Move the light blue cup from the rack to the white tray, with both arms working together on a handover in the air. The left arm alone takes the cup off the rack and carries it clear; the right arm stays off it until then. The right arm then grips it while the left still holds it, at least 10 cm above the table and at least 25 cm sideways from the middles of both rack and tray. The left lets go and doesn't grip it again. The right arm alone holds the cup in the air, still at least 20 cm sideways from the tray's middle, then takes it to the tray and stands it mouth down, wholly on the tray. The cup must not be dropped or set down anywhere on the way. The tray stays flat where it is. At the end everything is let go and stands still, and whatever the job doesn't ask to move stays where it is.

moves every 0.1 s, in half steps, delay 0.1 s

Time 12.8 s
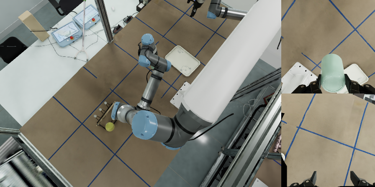C573 R614809546492598519531485594088 L528790407526597502491500600059

R325516381518464518500
R275514314519456528500
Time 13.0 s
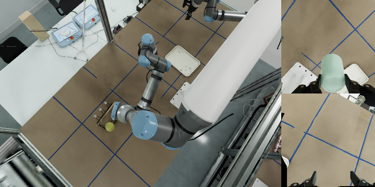C573 R598811537485596524521480596088 L528790407526597502491500600059

R328510347514466523500
R285504272511458535500
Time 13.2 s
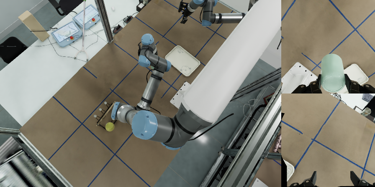C573 R589811530480595525516478596088 L528790407526597502491500600059

R337500316507468529500
R306488236504462543500
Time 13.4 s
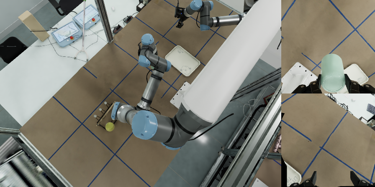C573 R578812518472593526510476597088 L528790407526597502491500600059

R356488289501472534500
R337472213494468544500
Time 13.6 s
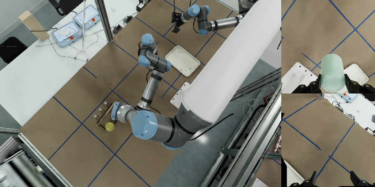C573 R564812501461589524503475597088 L528790407526597502491500600059

R381474276493476533500
R373454209486474545500
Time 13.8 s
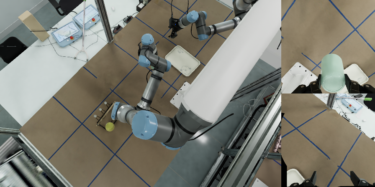C573 R557811490455587522500476597088 L528790407526597502491500600059

R409460274489482535500
R409440218480482542500
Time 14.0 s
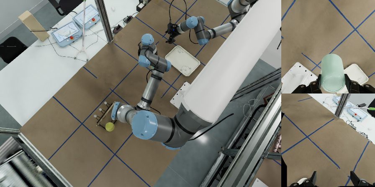C573 R550809475447583517497478597088 L528790407526597502491500600059

R436450285483486533500
R440430243476486538500
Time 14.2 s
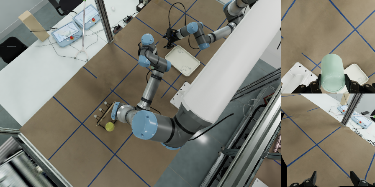C573 R544806459440579512495481598088 L528790407526597502491500600059

R460444307481490528500
R467428280475492532500
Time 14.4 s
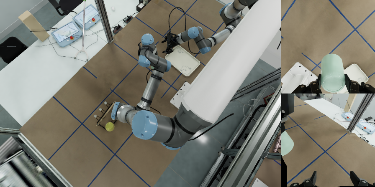C573 R541803445434575507493484599088 L528790407526597502491500600059

R475418279471494531500
R484416288469494529500
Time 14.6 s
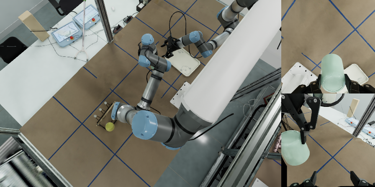C573 R538799433430571503492488599088 L528790407526597502491500600059

R490428328474496524500
R497448383480498516500
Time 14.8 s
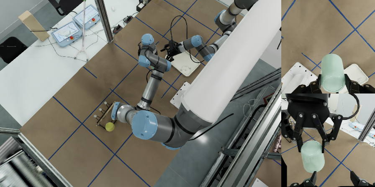C573 R537794420425566497491494599088 L528790407526597502491500600059

R499468432489500511500
R499482464493500505500
